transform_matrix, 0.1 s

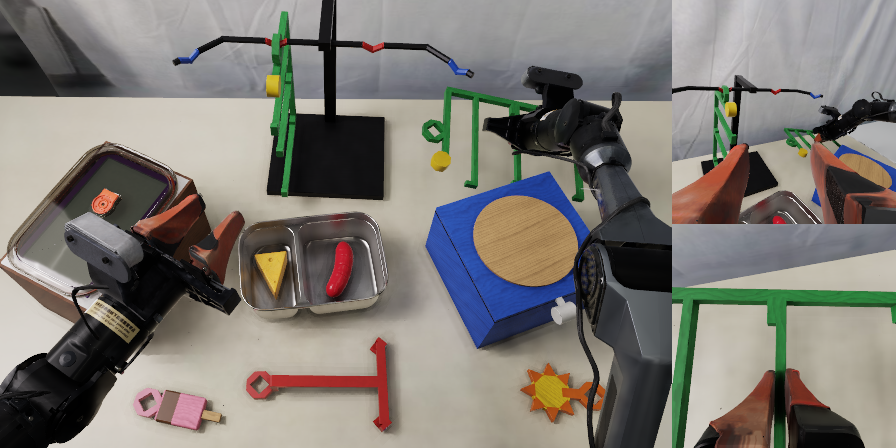R 589 -320 91, 57 8 -82, -10 -98 -17, 8. L 288 105 336, 84 -54 -1, -53 -83 18, 45. Camera -20 -20 849, 50 0 -86, 1 -100 0
right matrix: 0.815 -0.104 0.570 0.589 -0.181 -0.980 0.080 -0.320 0.551 -0.168 -0.818 0.091; gripper: 0.008
left matrix: 0.104 -0.526 0.844 0.288 0.144 -0.832 -0.536 0.105 0.984 0.177 -0.011 0.336; gripper: 0.045

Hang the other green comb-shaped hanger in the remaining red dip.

right matrix: 0.695 -0.187 0.694 0.599 -0.317 -0.946 0.063 -0.332 0.645 -0.264 -0.717 0.152; gripper: 0.000
left matrix: 0.071 -0.569 0.819 0.306 0.216 -0.793 -0.570 0.065 0.974 0.217 0.066 0.345
